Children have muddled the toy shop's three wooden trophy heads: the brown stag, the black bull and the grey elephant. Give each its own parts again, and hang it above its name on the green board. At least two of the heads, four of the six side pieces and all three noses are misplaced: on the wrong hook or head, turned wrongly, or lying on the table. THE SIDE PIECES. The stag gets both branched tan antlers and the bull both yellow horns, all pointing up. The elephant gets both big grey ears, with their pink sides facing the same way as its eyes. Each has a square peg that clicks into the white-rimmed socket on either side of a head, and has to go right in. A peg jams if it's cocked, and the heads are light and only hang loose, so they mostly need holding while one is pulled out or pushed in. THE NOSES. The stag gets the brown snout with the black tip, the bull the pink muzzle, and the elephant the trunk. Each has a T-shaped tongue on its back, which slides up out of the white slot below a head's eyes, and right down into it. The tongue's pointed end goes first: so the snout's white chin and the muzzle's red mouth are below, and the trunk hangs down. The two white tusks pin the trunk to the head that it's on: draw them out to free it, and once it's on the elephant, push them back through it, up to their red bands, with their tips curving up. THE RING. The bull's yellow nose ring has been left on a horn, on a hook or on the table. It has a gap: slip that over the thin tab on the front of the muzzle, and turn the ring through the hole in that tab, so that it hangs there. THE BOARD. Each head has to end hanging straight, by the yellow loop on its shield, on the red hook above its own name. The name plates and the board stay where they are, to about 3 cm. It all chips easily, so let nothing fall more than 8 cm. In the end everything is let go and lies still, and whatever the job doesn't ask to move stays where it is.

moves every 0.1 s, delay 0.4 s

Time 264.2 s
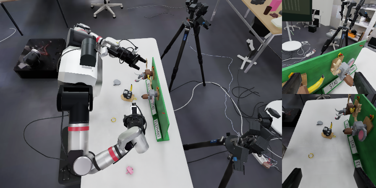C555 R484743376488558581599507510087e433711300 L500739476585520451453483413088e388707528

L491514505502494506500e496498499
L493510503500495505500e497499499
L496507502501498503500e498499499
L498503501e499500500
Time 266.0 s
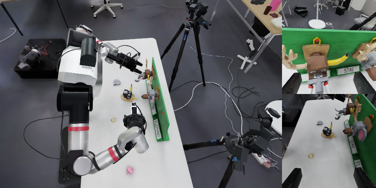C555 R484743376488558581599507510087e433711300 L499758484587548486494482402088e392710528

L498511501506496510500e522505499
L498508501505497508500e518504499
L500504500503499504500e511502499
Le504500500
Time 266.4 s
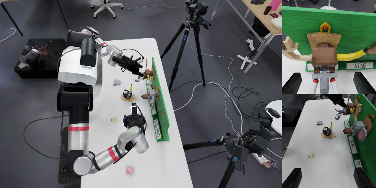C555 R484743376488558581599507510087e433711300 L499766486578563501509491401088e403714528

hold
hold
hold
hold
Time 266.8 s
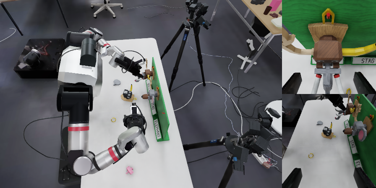C555 R484743376488558581599507510087e433711300 L498770487571570508513499401088e409716527

L504503501501500499481
L508507501502500498481
L509509500501501498489
L509509500
L510508502
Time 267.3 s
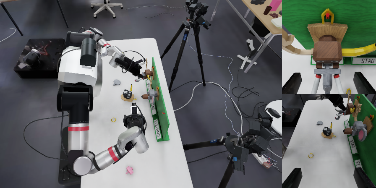C555 R484743376488558581599507510087e433711300 L499770487571570508513499401084e410716527

L511508501
L510508500
L509508500
L507506500
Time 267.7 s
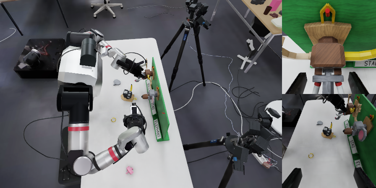C555 R484743376488558581599507510087e433711300 L502774487572569509512500401069e411718525

L504503500
L502501499500500500460
L501500499500500500460
L500500499500500500460
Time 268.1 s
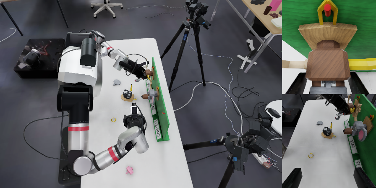C555 R484743376488558581599507510087e433711300 L506777488572569509512500401069e413720524

L500500500500500499460
L500500500500500499460
L500494500
L499488500
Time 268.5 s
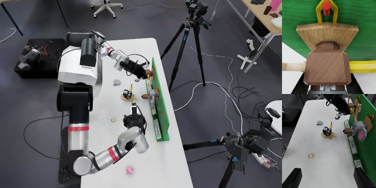C555 R484743376488558581599507510087e433711300 L507778488572569509513500401057e414721523

L499489500
L499493500
L494495500
L492495500
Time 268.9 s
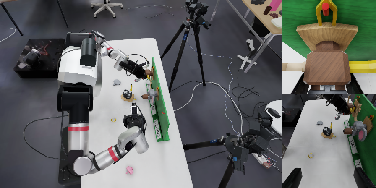C555 R484743376488558581599507510087e433711300 L506777488572569509513500401057e413721524

L494496501
L484487500
L473477498
L482484498
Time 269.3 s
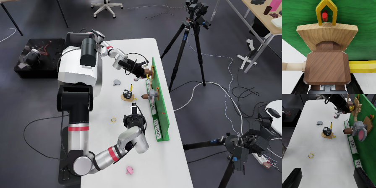C555 R484743376488558581599507510087e433711300 L504774487572569509512500401057e412719525

L496494501
L501498502
L501498501
L501498501
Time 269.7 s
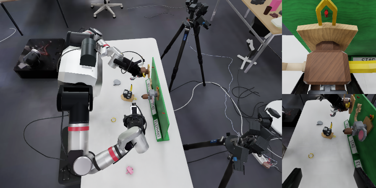C555 R484743376488558581599507510087e433711300 L497769486572569509512500401057e408716527

L501498501
L501498500
hold
hold
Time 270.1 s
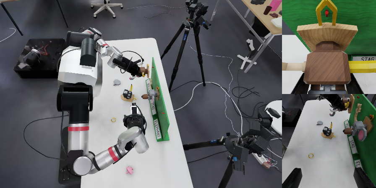C555 R484743376488558581599507510087e433711300 L496769486572569509512500401057e407716527

hold
L492494499
L483489498
L488494499
L496499500
L500500501
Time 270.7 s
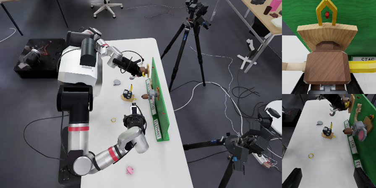C555 R484743376488558581599507510087e433711300 L496768486573568509513500401057e407715527

hold
hold
hold
L495512490495500503490e499505497
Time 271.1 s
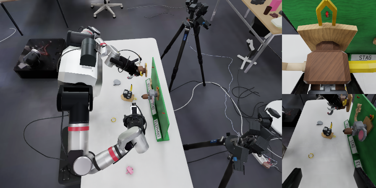C555 R484743376488558581599507510087e433711300 L492765486573568509512500401057e404715528

L482537460480499511490e496518487
L465559420462497519490e492532475
L454558391452495522490e489539465
L452541381451494523490e489538460
L460520395457494520490e492530463
L475505432472495513490e495518476
L489501473490498506490e498507490
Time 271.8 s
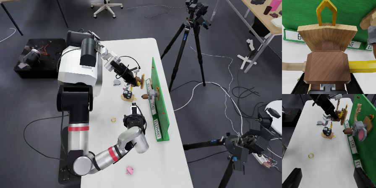C555 R484743376488558581599507510087e433711300 L482782463559579482519465408057e402722521

L497500494
L499499498
L500499498
L500499498
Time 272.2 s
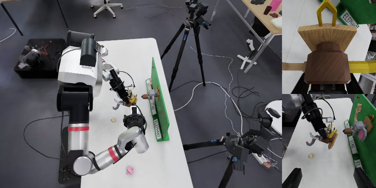C555 R484743376488558581599507510087e433711300 L468790428542573447538432437057e399733509

L500499498
L499499498
hold
R500490500500500500460
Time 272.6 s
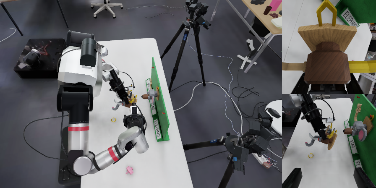C555 R484743376488558581599507510087e433711300 L468790428542573447539432438057e399733509

R500480500500500500460
R500486500500500500460e503483492
R500496500500500499470e502487494
R498501499499499500483
R499500500500499500494
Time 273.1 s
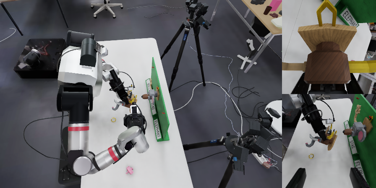C555 R484740376488558581599507510064e433710300 L468790427542573446539432438057e399733509

hold
hold
hold
R499504502500499499500e501502501
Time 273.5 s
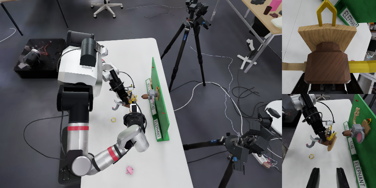C555 R484738375488558580599507510026e433706298 L468790427542573446539432438057e399733509

R497514508499495495500e502507504
R494527516499490490500e505514508
R489536524500484486500e507520512
R484542532500479483500e510524516
R479543539500475480500e512526519
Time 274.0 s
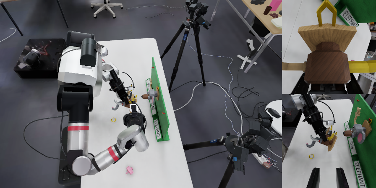C555 R483739376487559580599505512025e434707299 L468790427542573446539432438057e399733509

R474541544502472478500e513526522
R471536546503470476500e513524524
R470531545504470476500e513522524
R471524542505471478500e513518523
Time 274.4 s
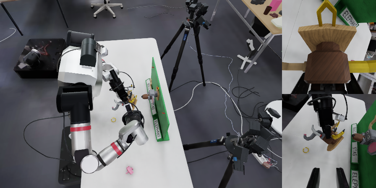C555 R478756387481563575591483538025e437715304 L468790427542573446539432438057e399733509

R473517535505474480500e511514520
R479511527505480485500e508510515
R487506516503488491500e505506509
R496502506501496496500e501502503
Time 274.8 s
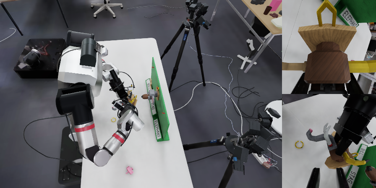C555 R467771405473569567555454570025e442725313 L468790427542573446539432438057e399733509

hold
hold
hold
hold
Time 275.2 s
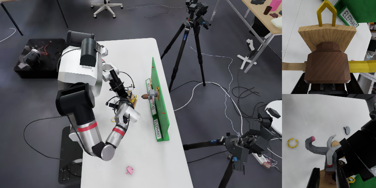C555 R460776415470571564527442577025e446729319 L468790427542573446539432438057e399733509

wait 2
R497501503499503498500
R494502506497506496500
R493501504498503498500
R496502503
R498505504
R498506504
